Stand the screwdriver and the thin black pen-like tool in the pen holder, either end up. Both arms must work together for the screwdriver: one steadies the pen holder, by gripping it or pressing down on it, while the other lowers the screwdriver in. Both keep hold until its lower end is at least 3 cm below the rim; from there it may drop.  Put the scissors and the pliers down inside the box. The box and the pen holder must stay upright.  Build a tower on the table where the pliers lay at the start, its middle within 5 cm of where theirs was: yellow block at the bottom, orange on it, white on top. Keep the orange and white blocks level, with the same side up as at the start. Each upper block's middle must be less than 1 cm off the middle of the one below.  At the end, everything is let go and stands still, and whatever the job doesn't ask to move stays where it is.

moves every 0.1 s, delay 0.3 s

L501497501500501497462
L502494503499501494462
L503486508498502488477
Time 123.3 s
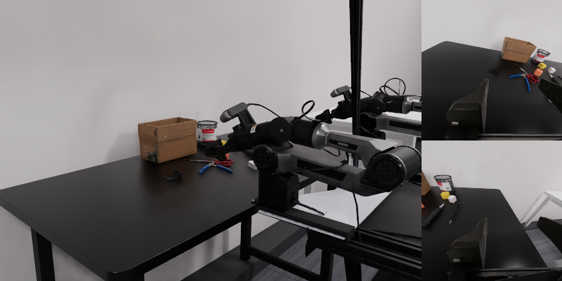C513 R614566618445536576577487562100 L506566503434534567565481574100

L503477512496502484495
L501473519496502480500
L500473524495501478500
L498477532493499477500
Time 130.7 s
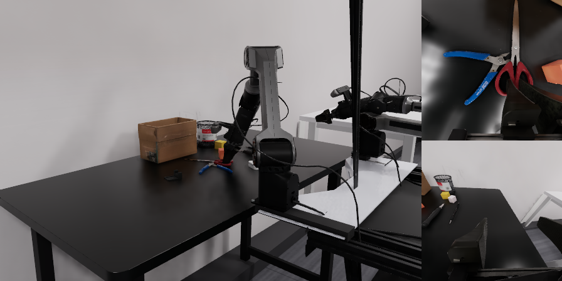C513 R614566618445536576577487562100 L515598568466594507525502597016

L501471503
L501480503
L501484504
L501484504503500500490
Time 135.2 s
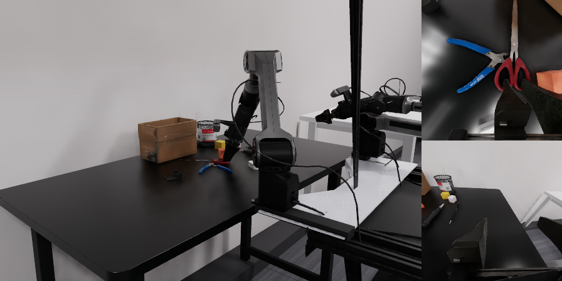C513 R614566618445536576577487562100 L514598571466594501503500600028

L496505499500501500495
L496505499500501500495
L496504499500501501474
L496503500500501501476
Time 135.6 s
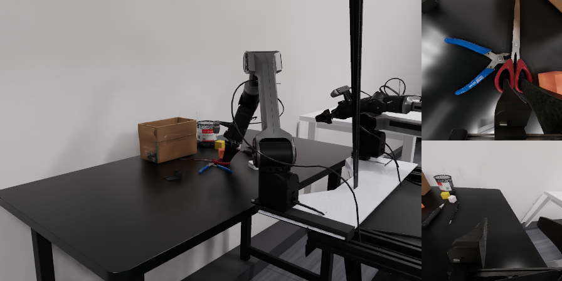C513 R614566618445536576577487562100 L514599571466594501503500600027

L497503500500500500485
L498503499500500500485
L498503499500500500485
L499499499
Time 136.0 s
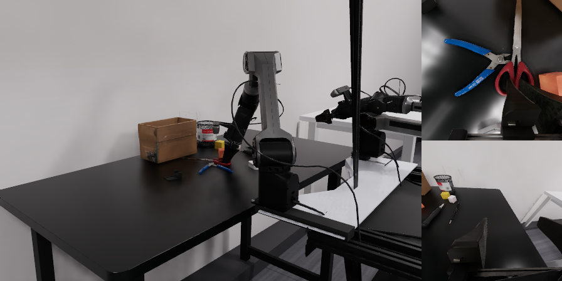C513 R614566618445536576577487562100 L514599571466594501503500600016

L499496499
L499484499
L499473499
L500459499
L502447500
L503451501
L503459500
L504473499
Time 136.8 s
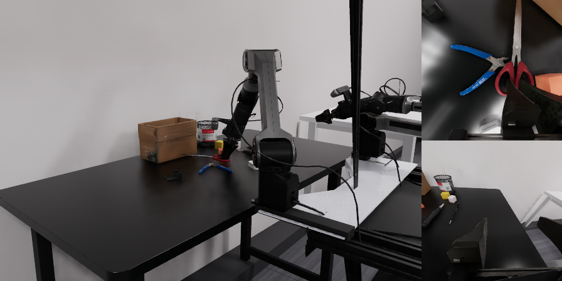C513 R614566618445536576577487562100 L513594571465594501504500600016

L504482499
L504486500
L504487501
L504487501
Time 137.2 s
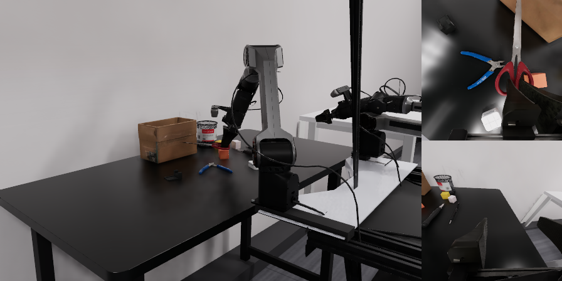C513 R614566618445536576577487562100 L512585571465594501503500600016

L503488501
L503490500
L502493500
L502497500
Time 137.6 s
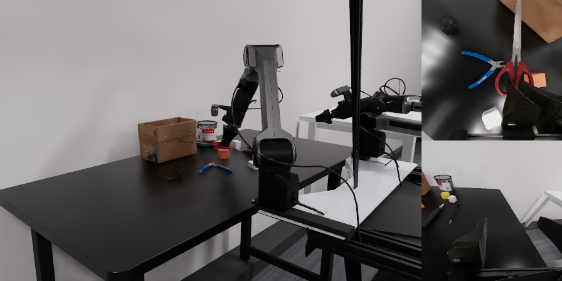C513 R614566618445536576577487562100 L512583571465594501503500600016

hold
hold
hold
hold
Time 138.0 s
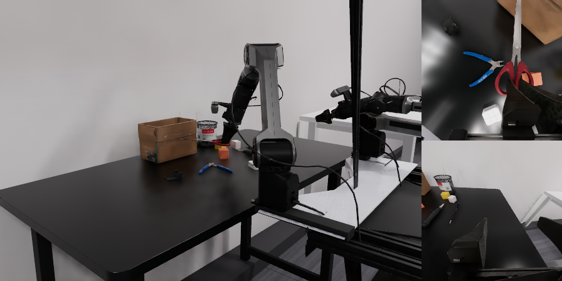C513 R614566618445536576577487562100 L513582571466594501502500600016

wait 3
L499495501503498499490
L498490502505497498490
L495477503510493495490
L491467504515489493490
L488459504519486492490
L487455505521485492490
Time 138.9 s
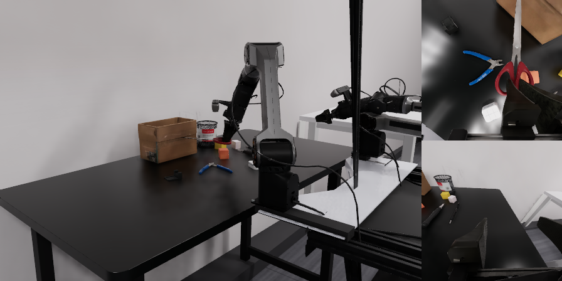C513 R614566618445536576577487562100 L514579572467594503502497600016

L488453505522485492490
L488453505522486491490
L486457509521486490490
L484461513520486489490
